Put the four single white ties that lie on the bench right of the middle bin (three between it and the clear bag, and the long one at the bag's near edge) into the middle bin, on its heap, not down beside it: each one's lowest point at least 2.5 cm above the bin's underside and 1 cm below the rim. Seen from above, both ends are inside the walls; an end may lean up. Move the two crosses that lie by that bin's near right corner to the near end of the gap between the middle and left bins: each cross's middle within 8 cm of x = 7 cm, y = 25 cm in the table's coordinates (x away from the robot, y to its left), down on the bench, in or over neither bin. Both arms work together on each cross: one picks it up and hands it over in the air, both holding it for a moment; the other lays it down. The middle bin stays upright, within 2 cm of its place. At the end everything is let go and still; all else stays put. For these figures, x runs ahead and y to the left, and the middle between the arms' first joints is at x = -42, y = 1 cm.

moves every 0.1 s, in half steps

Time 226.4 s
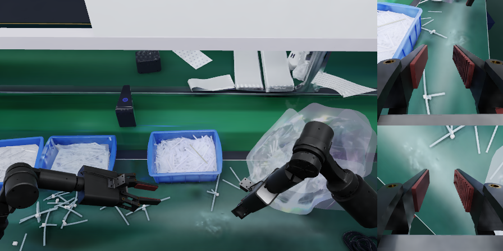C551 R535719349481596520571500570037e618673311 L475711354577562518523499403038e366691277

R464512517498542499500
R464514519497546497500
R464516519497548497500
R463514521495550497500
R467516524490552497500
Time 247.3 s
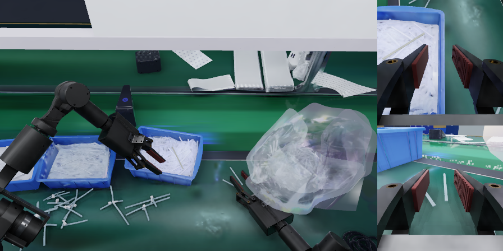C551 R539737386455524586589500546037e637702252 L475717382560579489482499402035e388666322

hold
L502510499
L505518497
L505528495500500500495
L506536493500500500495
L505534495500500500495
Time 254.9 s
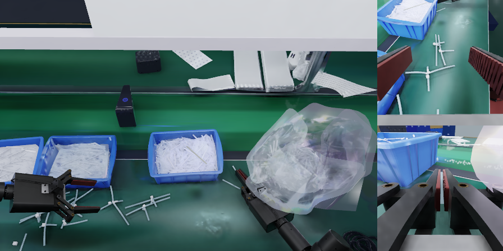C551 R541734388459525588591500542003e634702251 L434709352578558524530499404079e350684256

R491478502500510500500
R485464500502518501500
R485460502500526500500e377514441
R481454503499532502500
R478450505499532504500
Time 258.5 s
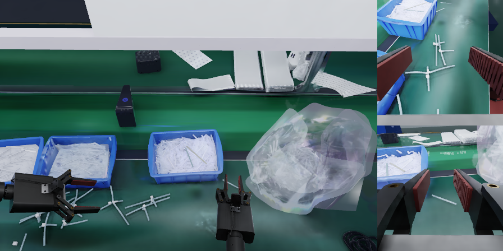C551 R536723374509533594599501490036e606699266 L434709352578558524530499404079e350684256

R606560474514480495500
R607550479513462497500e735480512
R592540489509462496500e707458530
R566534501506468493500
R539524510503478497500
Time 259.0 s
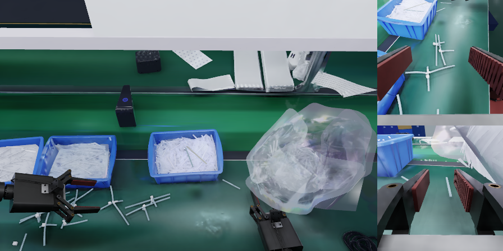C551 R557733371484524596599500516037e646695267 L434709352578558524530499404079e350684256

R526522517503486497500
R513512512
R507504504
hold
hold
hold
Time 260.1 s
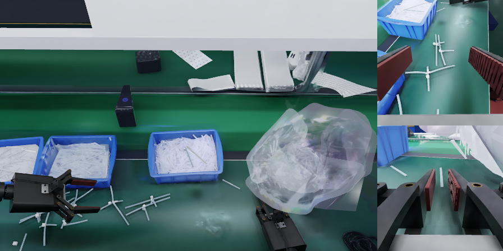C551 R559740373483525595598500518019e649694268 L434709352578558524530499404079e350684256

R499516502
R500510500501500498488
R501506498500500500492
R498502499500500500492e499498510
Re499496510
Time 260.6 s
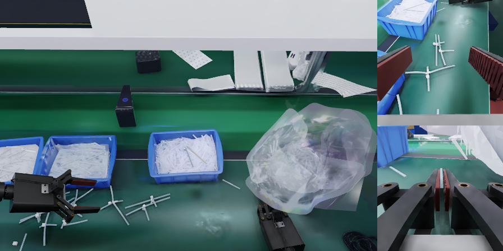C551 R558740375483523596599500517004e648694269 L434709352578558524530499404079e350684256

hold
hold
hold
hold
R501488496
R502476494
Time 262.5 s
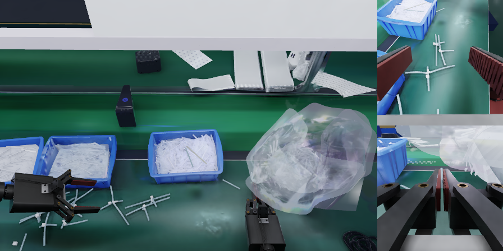C551 R549728374505524597600498495003e623698268 L434709352578558524530499404079e350684256

R399436513501554504500
R395440516499546502500e254438540
R392442519499536502500e290388589
R397452539500502500500
R393460552502472499500
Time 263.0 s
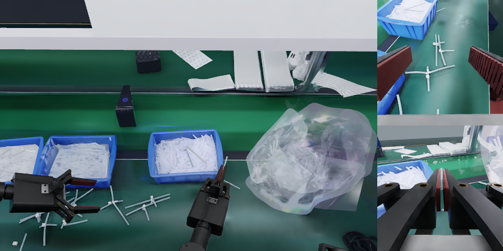C551 R523715381527524593596500472003e577685280 L434709352578558524530499404079e350684256

R406488560502458501500e539488558
R408500565500452500500e558490569
R414504568502458501500
R417512565502466501500
R430520554501476498500
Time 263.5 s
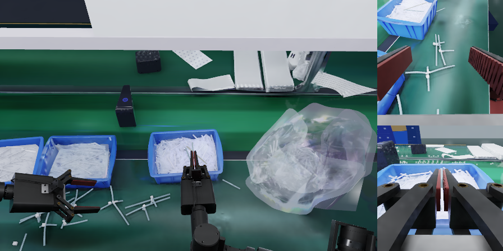C551 R500717396493524597600500508003e585682291 L434709352578558524530499404079e350684256

R445524545500482500500
R465526530500490500500e482474520
R478522519500494500500e482478514
R489510510501496498513
R497504503501500498513
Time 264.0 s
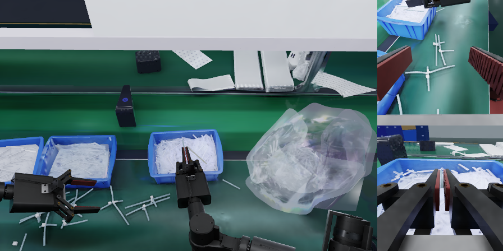C551 R494723403486525596599499514008e582678295 L434709352578558524530499404079e350684256

R498502499500500500511
hold
hold
hold
hold
R510496494494496498500
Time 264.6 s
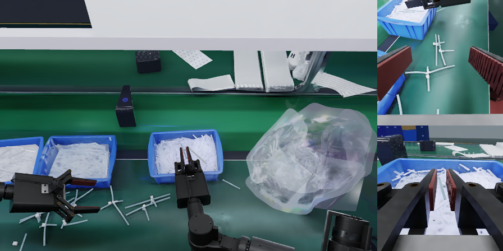C551 R494722402485525596599499516014e583678296 L434709352578558524530499404079e350684256

R518490488488492497500
R527482482480486499500
R539486479472482497500
R544482481472482497500
R545482479472484495500
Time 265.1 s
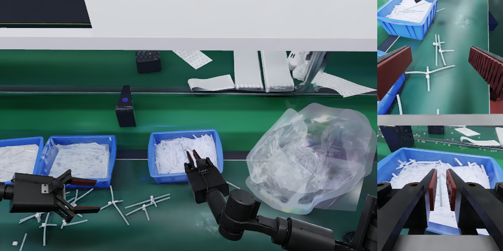C551 R501720396474546585595499530014e604677306 L434709352578558524530499404079e350684256

R542482480473484493506
R538480483473486493506
R544480481466484487511
R548478475459482483509
R544478481461486483512
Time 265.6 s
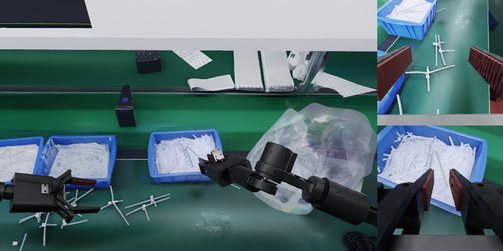C551 R512717389470573562589499545024e616663317 L434709352578558524529499404079e350684256

R536482481463488484508
R535490476460486479512
R536492474457486476509
R531496477462486480509
R525500478468486481505
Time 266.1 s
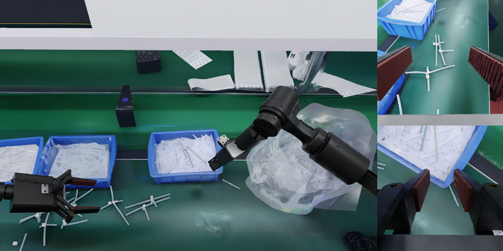C551 R522715384481594529581499558036e611649325 L434709352578558524529499404079e350684256

R525508482474484483500
R527514484475482483500
R528520489481480485500
R527524491487478488500
R529530493490476491500
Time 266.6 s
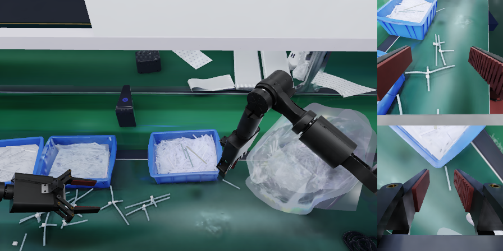C551 R528719381490599511570499572037e602642326 L434709352578558524529499404079e350684256

R530534497492476492500
R527544501495476495500
R524552502497476495500
R515548504497486497500
R507540504498494499500
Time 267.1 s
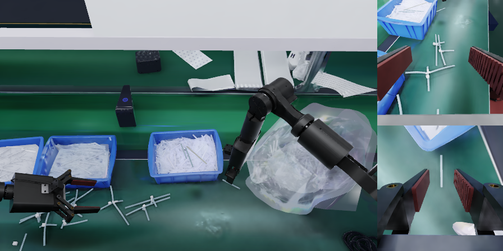C551 R534731381493600505553500585037e602644325 L434709352578558524529499404079e350684256

R500522500
R501506498
hold
hold
hold
R500518500500498500492
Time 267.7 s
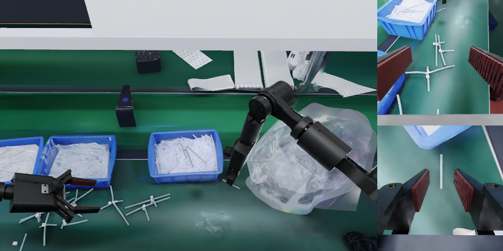C551 R535733381493600504552500585037e602645325 L434709352578558524529499404079e350684256

R500538500500498500492
R499544498500500500484
R499544498501500498484
R501528498501500498488
R501512498
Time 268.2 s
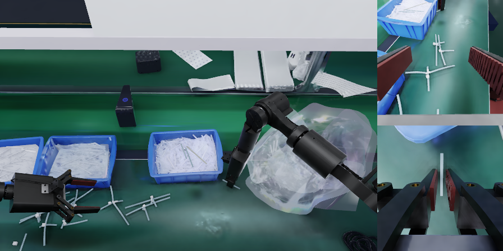C551 R534742381494600505552499586012e600648323 L434709352578558524529499404079e350684256

R500506500
R500506500
R500506500
R500506500
R500504500500500500495
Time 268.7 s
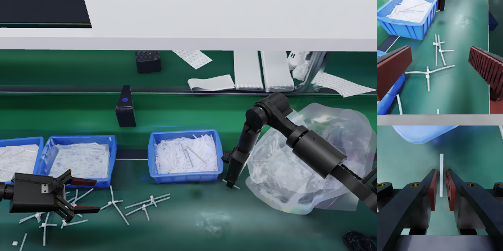C551 R534742381493600505551499586012e600648323 L434709352578558524529499404079e350684256

R500502500500500500495
R498504499500500500494
R504504501
hold
hold
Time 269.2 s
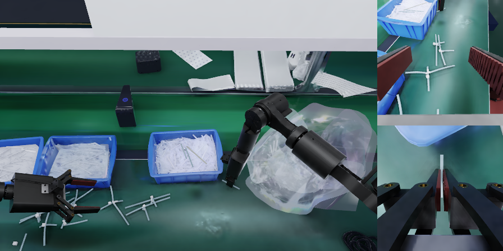C551 R534742381493600505551499586003e600649323 L434709352578558524529499404079e350684256

hold
R505490497
R507480496
R512476495
R512474493
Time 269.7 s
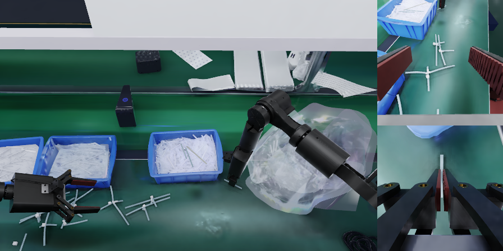C551 R535739380494600505551499586003e602648324 L434709352578558524529499404079e350684256

R509484496
R502496501
hold
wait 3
R497490489499494502500
R495480478499488502500
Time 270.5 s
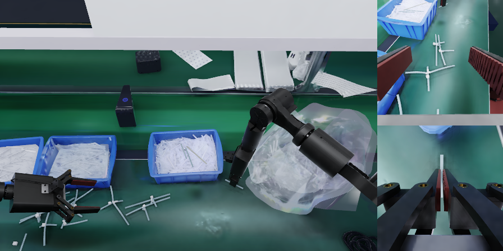C551 R536736378493600504549500587003e604648324 L434709352578558524529499404079e350684256

R481456462499476502500
R466436450501468504500
R441430472504480509500
R425432501505494512500
R416444529507510514500
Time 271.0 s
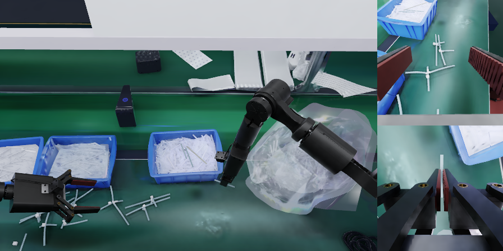C551 R524722373486599505536500593003e603645325 L434709352578558524529499404079e350684256

R409454546508520517500
R412466559509528519500
R413474564511532520500
R425488563513534520500
R430496560515536521500
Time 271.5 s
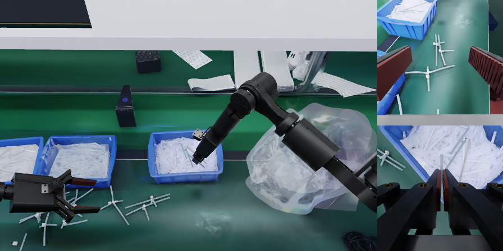C551 R502714389473594522562500579003e592643323 L434709352578558524529499404079e350684256

R447506552514530516500
R460516541513524514500
R470528535511520511500
R475538531510518509500
R480534520507512506500
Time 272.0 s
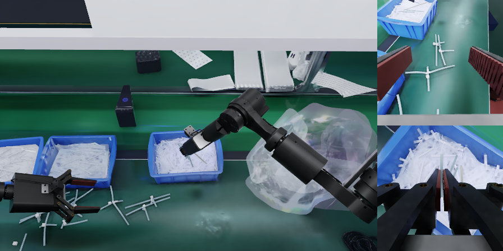C551 R494719399468587537577500564003e589648321 L434709352578558524529499404079e350684256

R489532511504506501500
R494520507502502501513
R498508501500500500513
R498502499500500500511
hold
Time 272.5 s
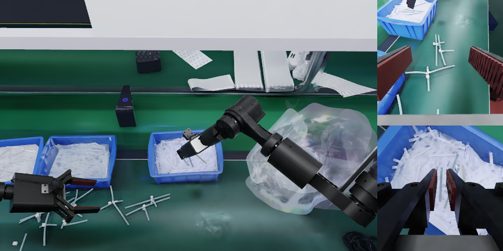C551 R492724401469587539578500562014e587650319 L434709352578558524529499404079e350684256

hold
hold
R505494489501506502500
R511486476503512503500
R523472450509524504534
R535460431513534506534
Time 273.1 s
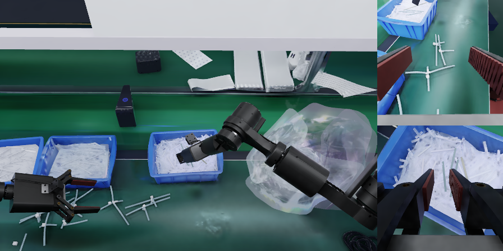C551 R495719393472584547587502549032e592654319 L434709352578558524529499404079e350684256

R539452415518536503540
R542448410522540504540
R531454421522532504533
R521466437520522503519
R515478458516516502506e485524479
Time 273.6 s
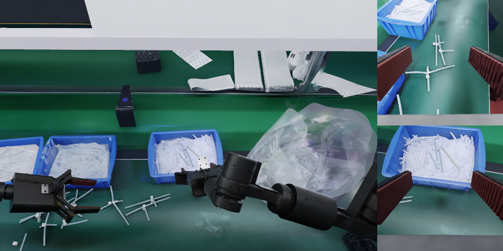C551 R504709376486574566598500521082e595660316 L434709352578558524529499404079e350684256

R508486471510510501500e486520484
R504494486504504501500
R501498496
hold
hold
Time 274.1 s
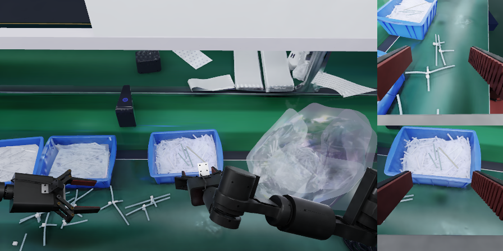C551 R505707372488571569599500517082e593663314 L434709352578558524529499404079e350684256

hold
hold
hold
hold
hold
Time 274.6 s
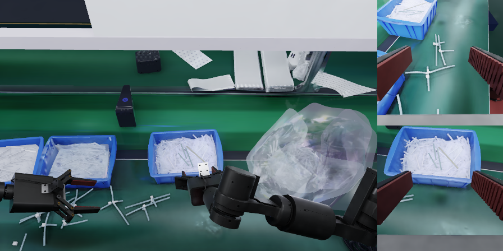C551 R505707372488571569599500517082e593663314 L434709352578558524529499404079e350684256

hold
hold
hold
hold
hold
